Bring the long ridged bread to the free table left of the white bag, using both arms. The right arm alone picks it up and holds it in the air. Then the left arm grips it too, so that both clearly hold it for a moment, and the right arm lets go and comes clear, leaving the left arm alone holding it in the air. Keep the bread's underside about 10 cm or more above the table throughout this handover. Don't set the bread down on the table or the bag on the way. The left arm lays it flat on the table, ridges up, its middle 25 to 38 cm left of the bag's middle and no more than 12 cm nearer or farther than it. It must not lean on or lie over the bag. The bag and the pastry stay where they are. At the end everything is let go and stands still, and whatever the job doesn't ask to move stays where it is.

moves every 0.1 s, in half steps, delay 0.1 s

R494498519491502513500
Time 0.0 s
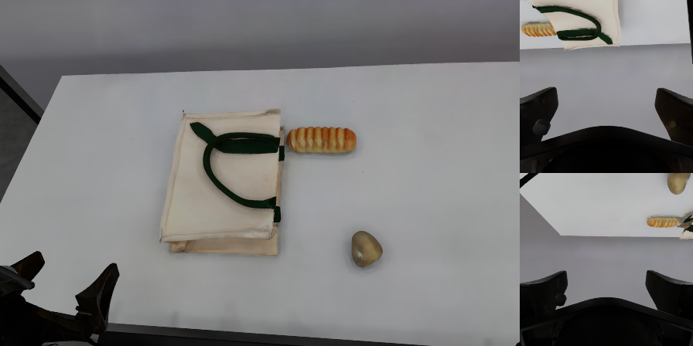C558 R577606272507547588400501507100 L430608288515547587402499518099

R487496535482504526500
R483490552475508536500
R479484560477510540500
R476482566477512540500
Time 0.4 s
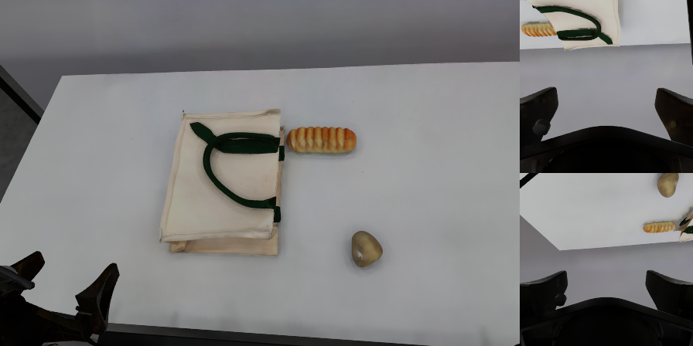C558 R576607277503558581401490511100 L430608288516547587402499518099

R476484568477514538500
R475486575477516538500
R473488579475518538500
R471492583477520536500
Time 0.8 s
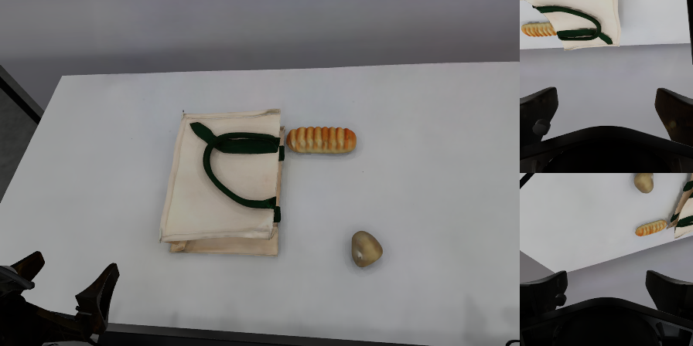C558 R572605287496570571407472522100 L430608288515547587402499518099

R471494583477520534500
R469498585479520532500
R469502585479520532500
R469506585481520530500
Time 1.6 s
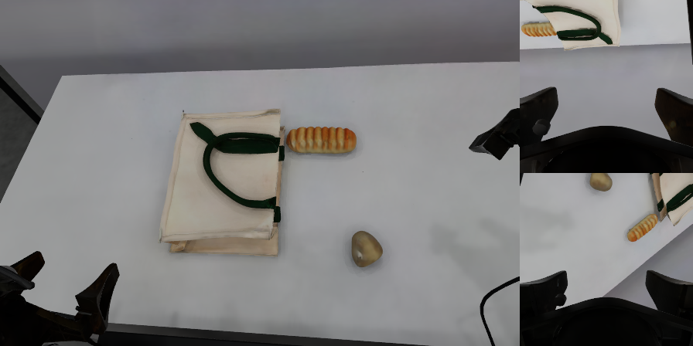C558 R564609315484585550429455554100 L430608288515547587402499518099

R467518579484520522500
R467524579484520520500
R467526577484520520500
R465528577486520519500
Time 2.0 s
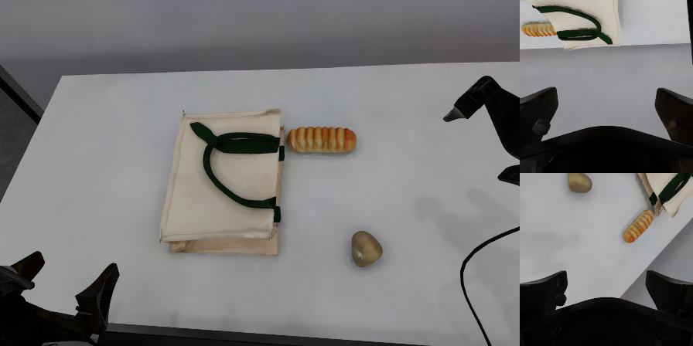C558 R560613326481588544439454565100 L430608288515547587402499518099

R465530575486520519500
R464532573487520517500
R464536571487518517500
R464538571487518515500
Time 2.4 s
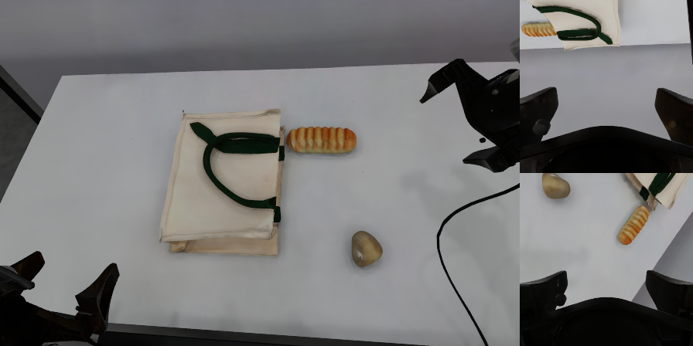C558 R555618338478590538451456575100 L430608288515547587402499518099

R464540569485518515500
R462542568485520515500
R462544564485520515500
R461548558485518515500
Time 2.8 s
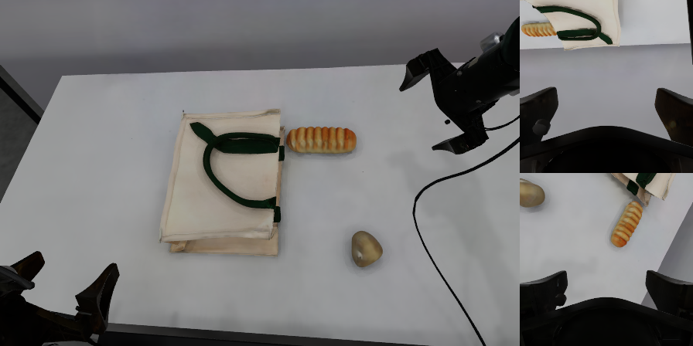C558 R549627351474591533465459584100 L430608288515547587402499518099

R461550556485518515500
R460552552485516513500
R460552552485518513500
R460554548485516513500
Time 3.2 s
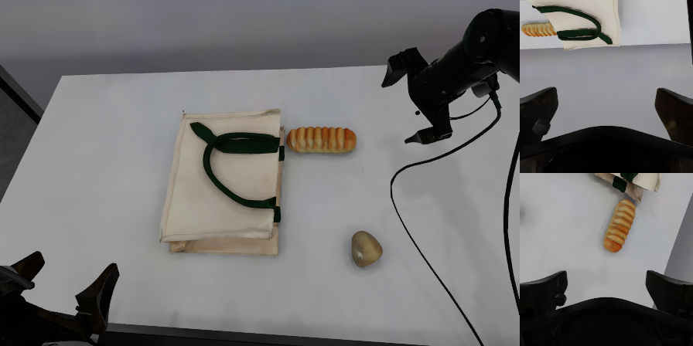C558 R544635360472591530475463589100 L430608288515547587402499518099

R460556546485518513500
R460560542485516513500
R457560540485516513500
R457562538485516513500
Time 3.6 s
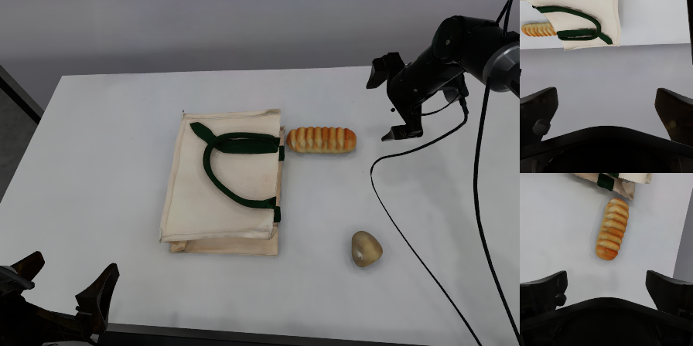C558 R538646369468591526487469594100 L430608288515547587402499518099

R457562536483518514500
R460560530485516511500
R464552523487514511500
R469544517489510509500
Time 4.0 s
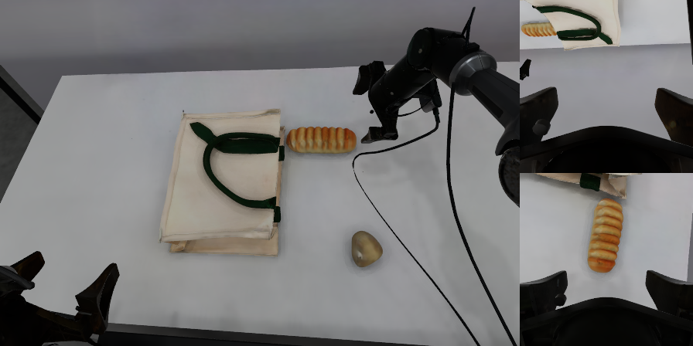C558 R532657375466591523498475597100 L430608288515547587402499518099

R479524508493506507500
R480520506493506507500
R482518504495506507500
R482518506494506505500
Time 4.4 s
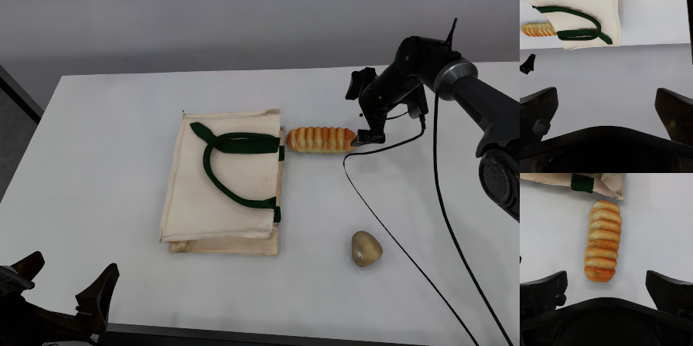C558 R530661377464591522501477597100 L430608288515547587402499518099

R484518503494504505500
R484516503494504505500
R486516501494502505500
R484516499494502505500
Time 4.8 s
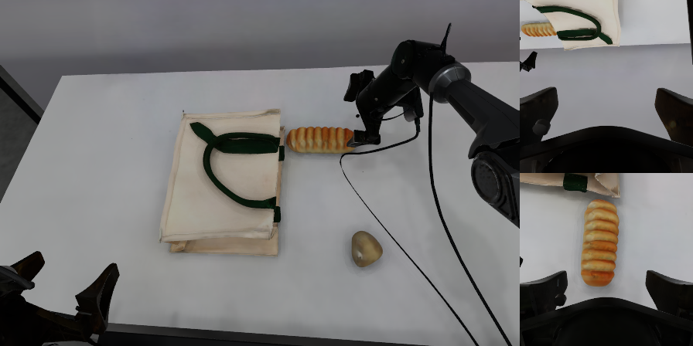C558 R529664379463590522505478598100 L430608288515547587402499518099

R484514499494502505500
R488508499494502503500
R490504497
R491500495
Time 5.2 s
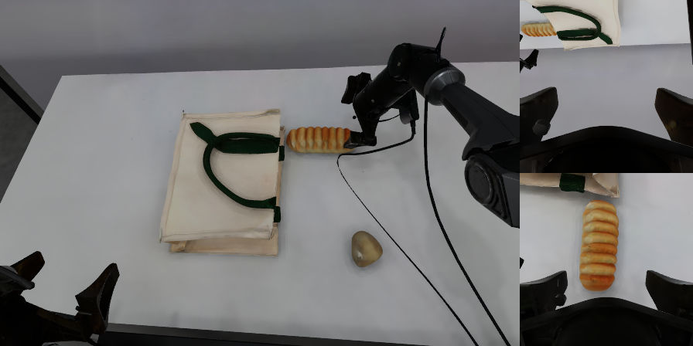C558 R528666379462590521506480598100 L430608288515547587402499518099

R493500495
R495500494
R496500496
R496500496
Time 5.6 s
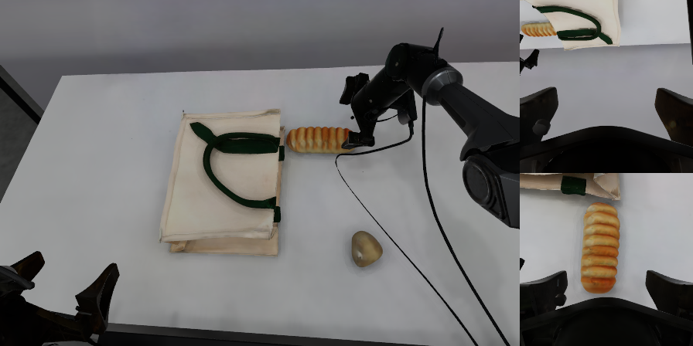C558 R527666379462590520506481598100 L430608288515547587402499518099

hold
hold
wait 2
R496528502
R492554505
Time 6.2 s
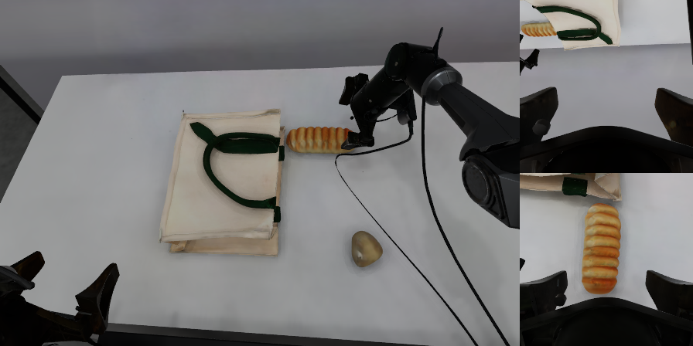C558 R526666378462591519506482598100 L430608288515547587402499518099

R487572507
R485578513
R485558513506498501494
R489540513506498501494
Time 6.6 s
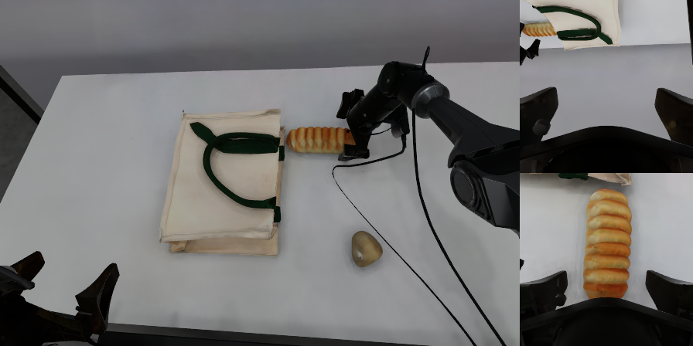C558 R525678378462591517507485599099 L430608288515547587402499518099

R493520513506498501488
R495512512506500501488
R499512508504500500488
R501510506504498500488
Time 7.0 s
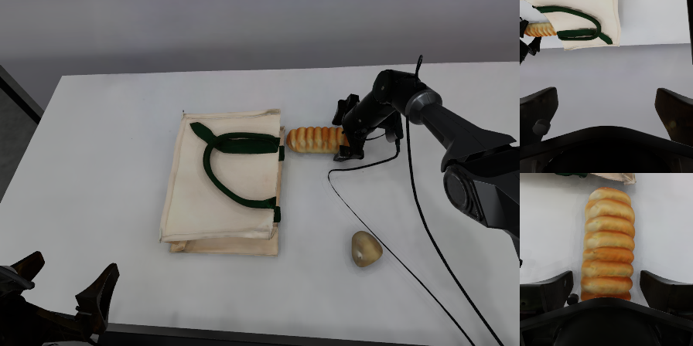C558 R523681379461590518507483598083 L430608288515547587402499518099

R503510506504498498488
R503510506504498498488
R503508506504500498488
R502508504502500498488
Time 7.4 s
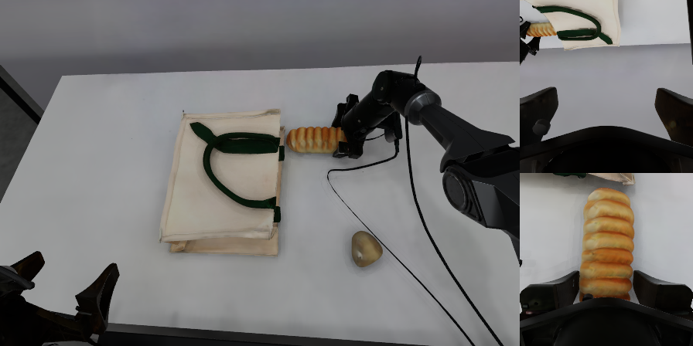C558 R523681379461590518507483598065 L430608288515547587402499518099

R504508502502498498488
R504506500500498498488
R504506500500500498488
R504506500500500500488
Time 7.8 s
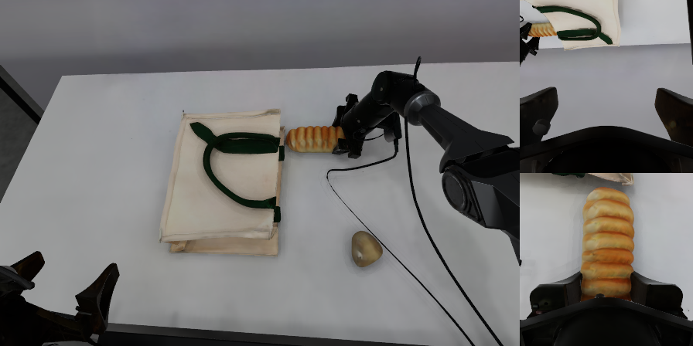C558 R523681380461590519506482598053 L430608288515547587402499518099

R504504500500500500494
R504504498500500500494
R508476497508500503494 L510494521497508508500
R512446497515500507504 L520486542491516515500
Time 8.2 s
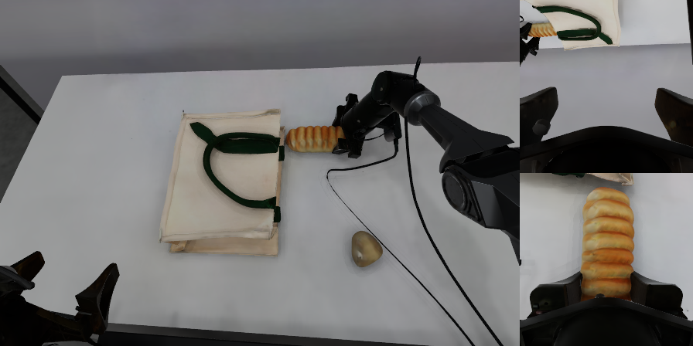C558 R523681380461590520506481598053 L430608288515547587402499518099

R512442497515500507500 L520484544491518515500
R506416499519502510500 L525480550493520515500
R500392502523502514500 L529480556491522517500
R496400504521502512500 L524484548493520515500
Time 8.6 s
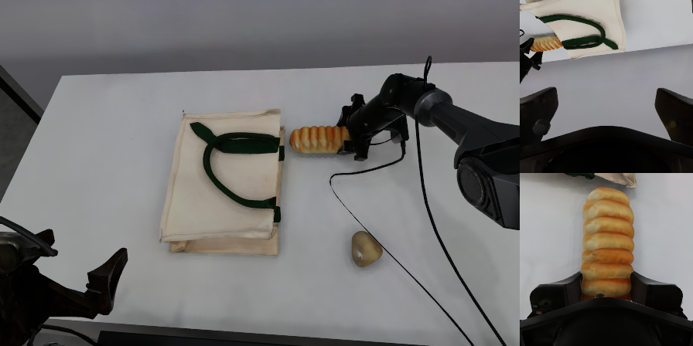C558 R525676377460588525505475597053 L433607295519555581404492527099

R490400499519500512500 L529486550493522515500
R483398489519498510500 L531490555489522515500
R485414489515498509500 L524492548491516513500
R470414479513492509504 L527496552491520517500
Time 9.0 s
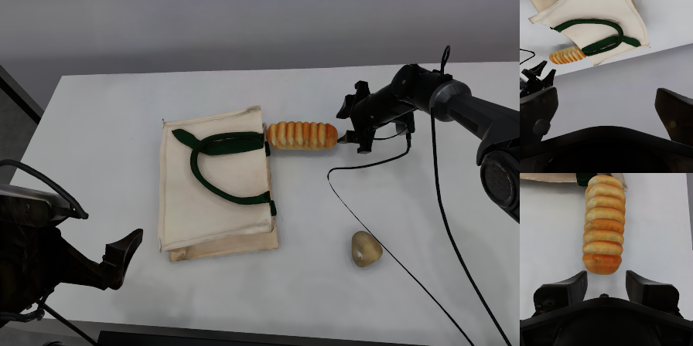C558 R524663376455583533505465594047 L438606303524563574410487541099

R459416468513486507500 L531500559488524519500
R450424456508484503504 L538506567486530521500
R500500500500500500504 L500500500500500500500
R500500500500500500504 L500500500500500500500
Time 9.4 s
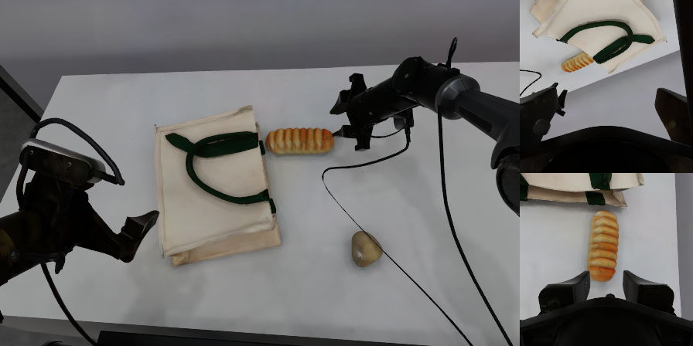C558 R520656372453582534500462592040 L441607310525570567416481552099

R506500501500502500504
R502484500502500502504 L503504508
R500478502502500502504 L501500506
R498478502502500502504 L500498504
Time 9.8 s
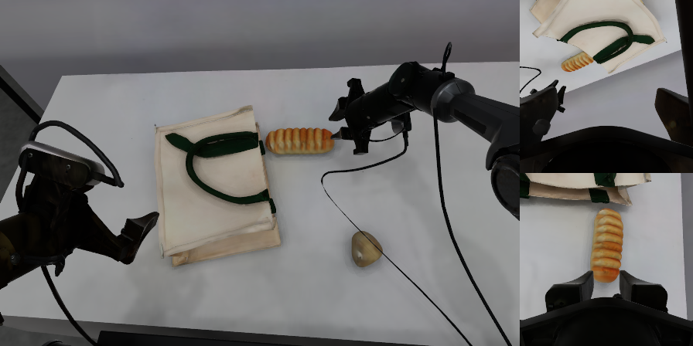C558 R520659371453582532499463593031 L441607310525570567416482550099

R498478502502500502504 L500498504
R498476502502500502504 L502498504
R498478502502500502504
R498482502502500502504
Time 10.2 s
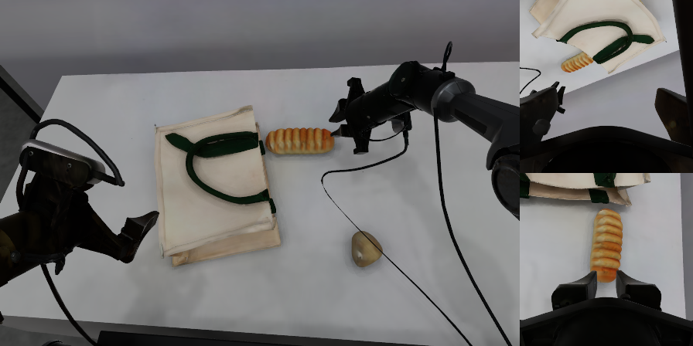C558 R520658372453582533499463593022 L441607310525570567416481551099

R498488500500500502504
R500494500500500502504
R500498500500500502504
R502500500500502500504
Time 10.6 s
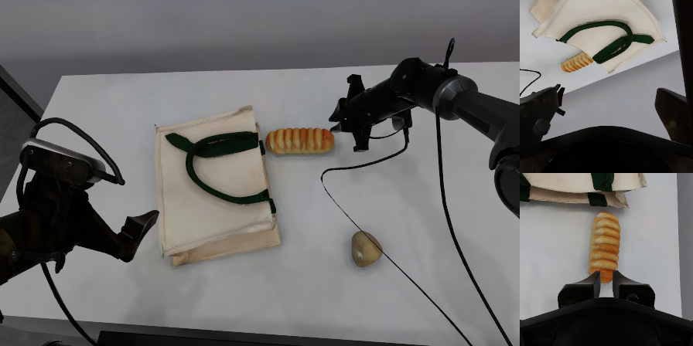C558 R520656372453582533499462593014 L441607310525570567416481551099

R502500500500500500504
R500500500500500500504
R500502500500500500504
R500502500500500500504
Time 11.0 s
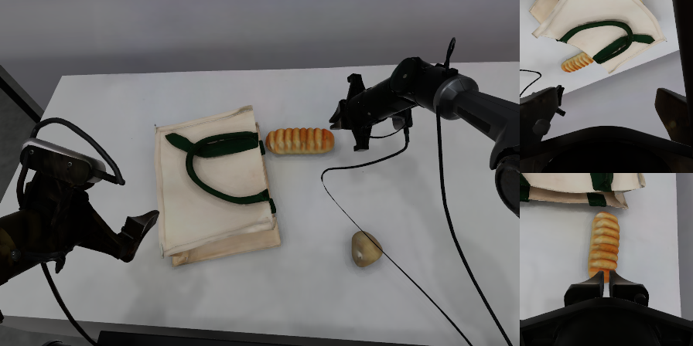C558 R520656372453582533499462592005 L441607310525570567416481551099

R500502500500500500504
R500502500500500500504
hold
hold
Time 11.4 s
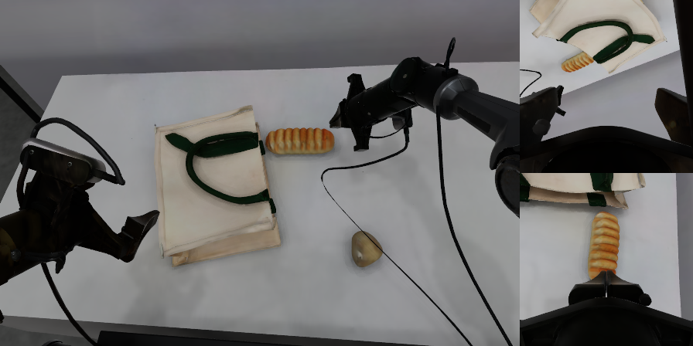C558 R520656372453582533499462592000 L441607310525570567416481551099

R487508511494502501540
R472514523488502501540
R476514518488502501540
R475524512486500499540
R473528508486500499540
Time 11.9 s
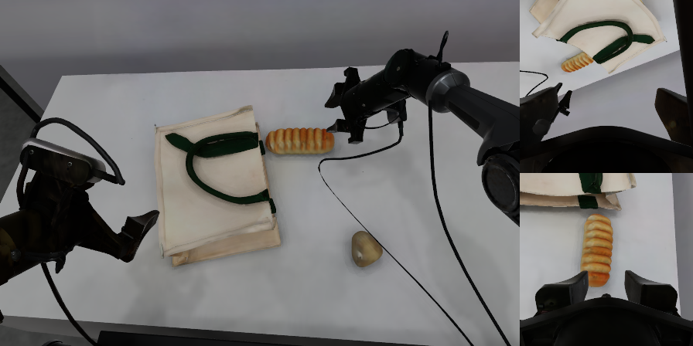C558 R518656376452582532502465594054 L441607310525570567416481551099

R471528513486500499538
R478522504490500499522
R484522501490500499508
R484522499492500499500
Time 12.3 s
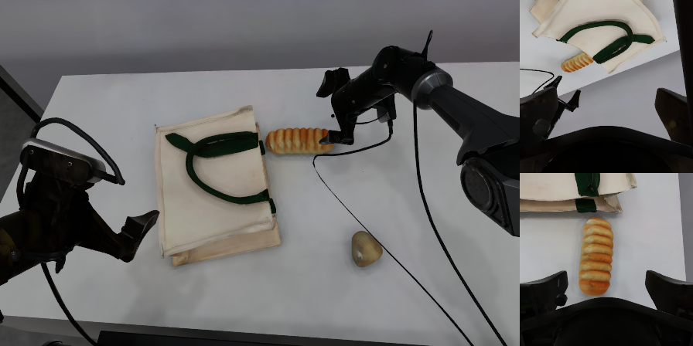C558 R514659378452583527502470595099 L441607310525570567416481551099

R486524501492500499500
R488526501492500497500
R486524501492500497500
R486524499490500499500
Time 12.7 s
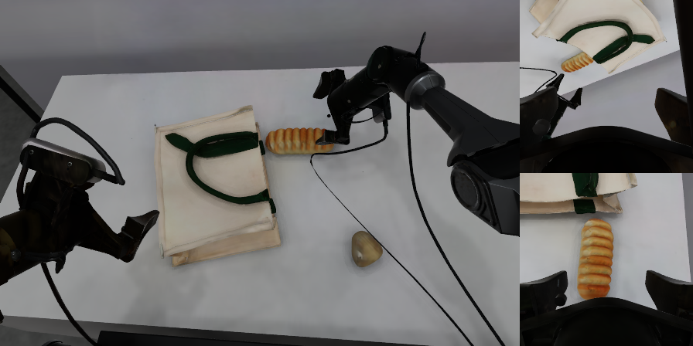C558 R512661380452584525503473596099 L441607310525570567416481551099

R490520497492500499500
R493516495
R495512494
R496508496
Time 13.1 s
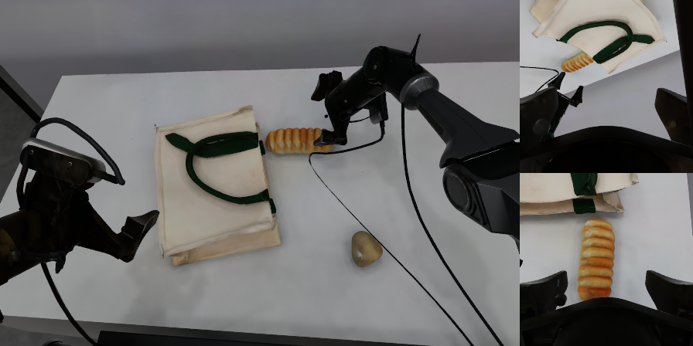C558 R512663380452584523503475597099 L441607310525570567416481551099

R496508496
R495508494
R498506496
R498504498
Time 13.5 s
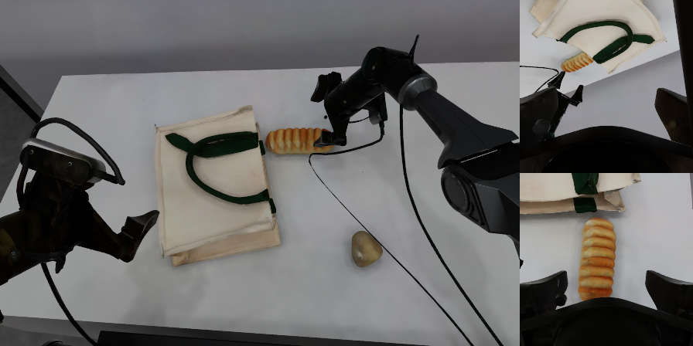C558 R511663380452585522503476597099 L441607310525570567416481551099

hold
hold
hold
hold
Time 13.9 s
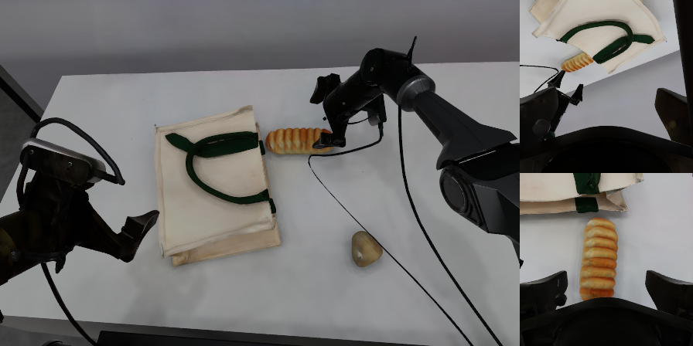C558 R511664380452585522502477597099 L441607310525570567416481551099

hold
R498518502
R496538502
R493554507
R489556509
R489538507
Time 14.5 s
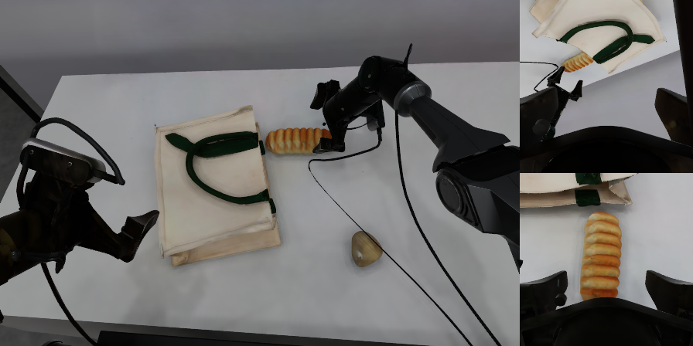C558 R511670379453586521503478598099 L441607310525570567416481551099

R487528509
R487520511504500502500
R487520513
R489520509
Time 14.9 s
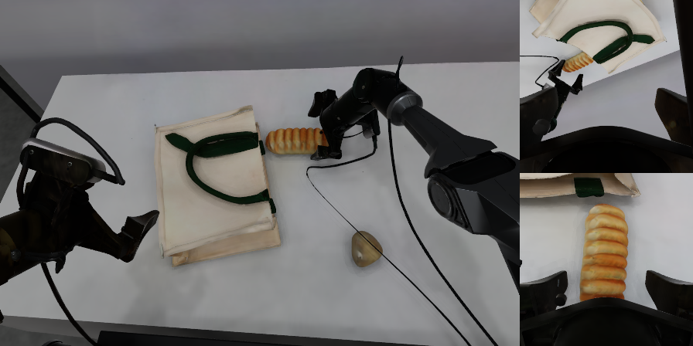C558 R509676380454586520502478598099 L441607310525570567416481551099

R493514507
R495512507502500502494
R495510509502500502494
R493512509502502502490
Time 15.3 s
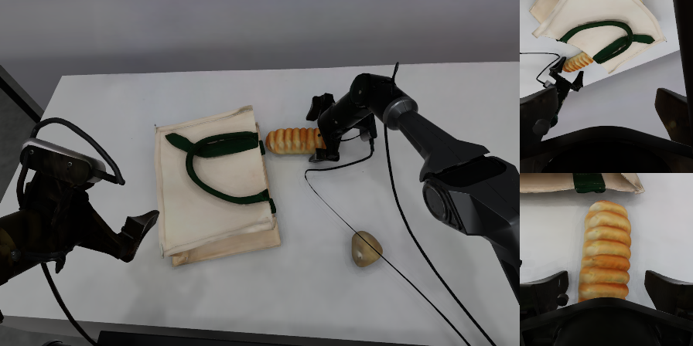C558 R509679380453586520501478597096 L441607310525570567416481551099

R494510505500502500492
R494512503500500500488
R496514500500500500488
R498512498500500500488
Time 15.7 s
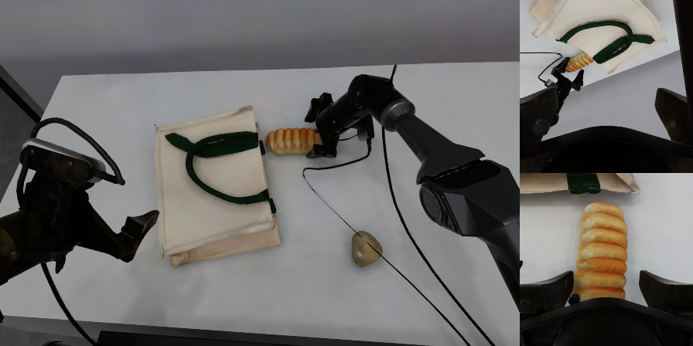C558 R507680382453586522503477597080 L441607310525570567416481551099

R500512498500500500488
R502512498500500498488
R502510500500500500488
R502508500500500500488
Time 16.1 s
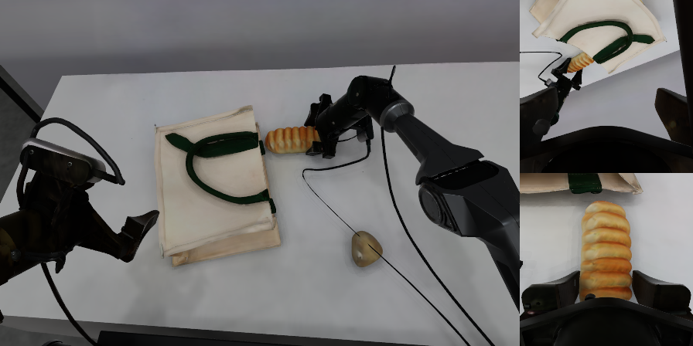C558 R507681381453586521502477597062 L441607310525570567416481551099

R502508500500500500488
R500506500500500500488
R502506500500500500488
R502506500500500500494
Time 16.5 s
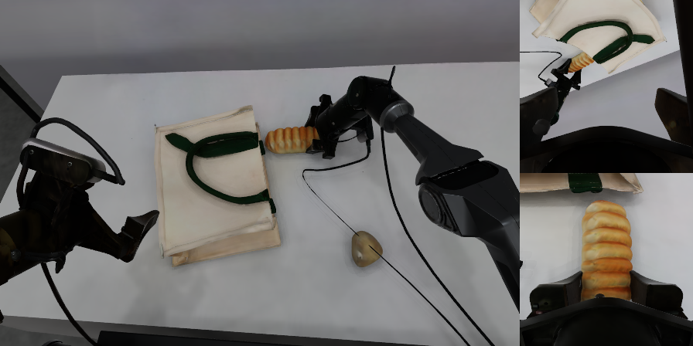C558 R507681381453586521502477597053 L441607310525570567416481551099

R502506500500500500494
R500506500500500500494
R502504500500500500504
R502504498
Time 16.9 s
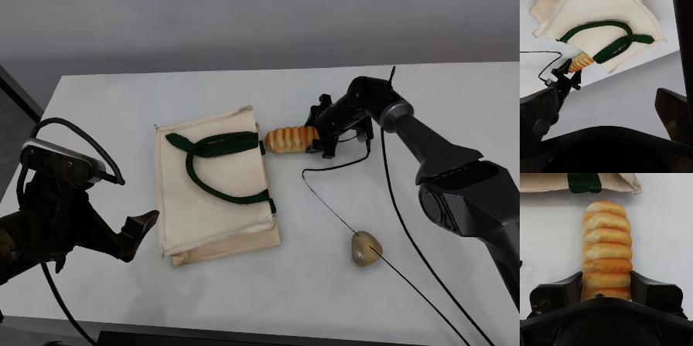C558 R507681382453585522502477597053 L441607310525570567416481551099

R502506498
R502506498
R502504498
R502504498
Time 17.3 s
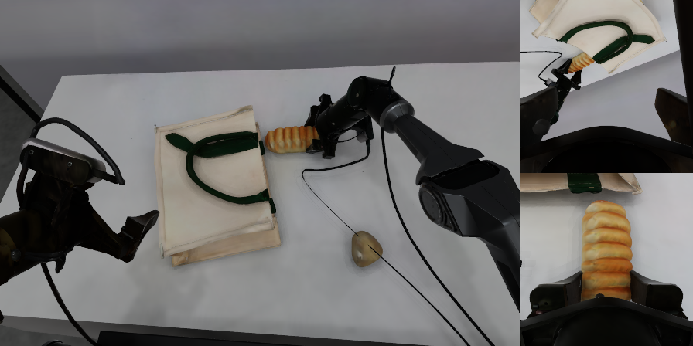C558 R507681382453585522502476597053 L441607310525570567416481551099

R502504498
R504490498 L514512517495510507500
R504476496 L527524534489520511500
R509448489 L534528539489524513500
R513422485 L535524537491524511500
R515398487 L535520533491522511500
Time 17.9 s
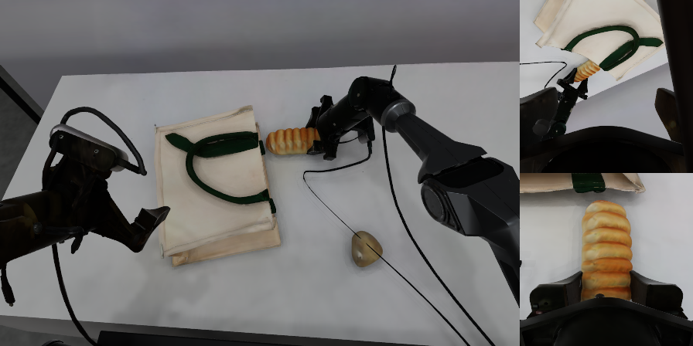C558 R508680379453586520502479598053 L444611315526576560422480559099

R511378491 L535520533491522509500
R507370491506500501500 L533520533489522509500
R505374488 L531520531489522509500
R498382478504498502500 L533520531489522509500
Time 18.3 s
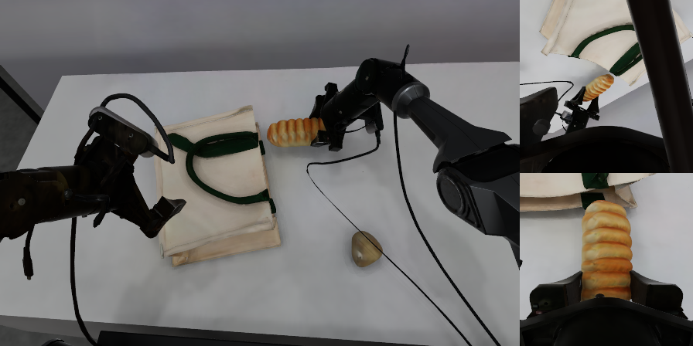C558 R510664377454586521502478597053 L450615322527582550432480570099

R489388467 L533524529487522507500
R483392463502496502500 L533522527487520507500
R464406455502488502500 L537528531483524510500
R449418446502480502500 L541532534481526510500
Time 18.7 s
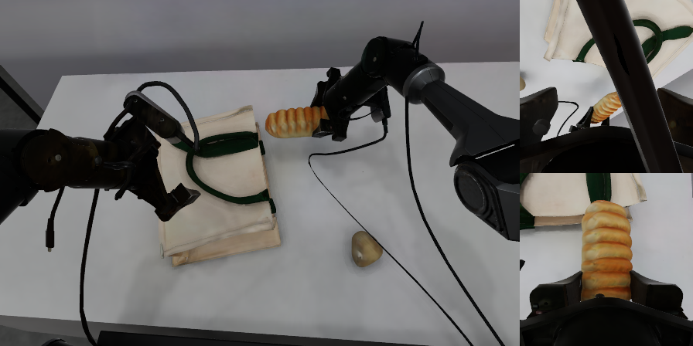C558 R510653373453586520500478598053 L454619327528586542440482578099

R456440456502482502500 L530524521485520507500
R454456452502480502500 L530526521483522508500
R445464447504478502500 L534528525479524508500
R445468447504476504500 L539532531477526508500
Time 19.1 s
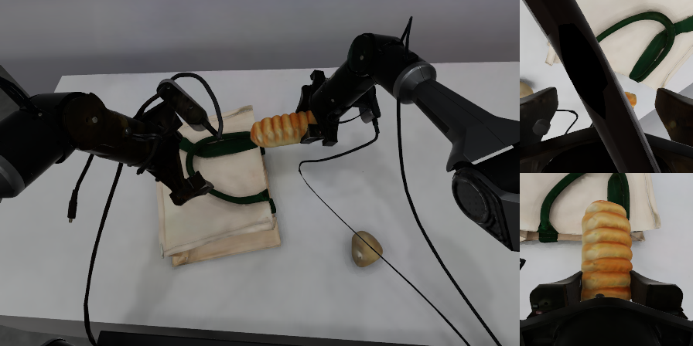C558 R503649365453587514490479597053 L459623333527591531450486585099

R445466451505478506500 L537530527478524506500
R450466458505480506500 L532524519480520506500
R463464473507488505500 L521514506486514503500
R472462480507492505500 L518510502488512503500
